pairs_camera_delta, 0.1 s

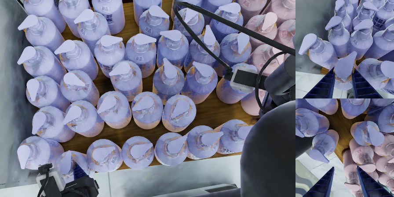R 267 15 744, -1 20 98, 37 -91 19, 53. L -186 156 769, -27 -57 78, 93 -35 7, 34. Camera 978, 0 -20 -98

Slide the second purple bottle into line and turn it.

R: position x=+0 y=+0 z=+0 grip=+1 | L: position x=-3 y=-3 z=+0 rotation rx=+0.0 ry=+1.6 rz=+8.4 grip=-34
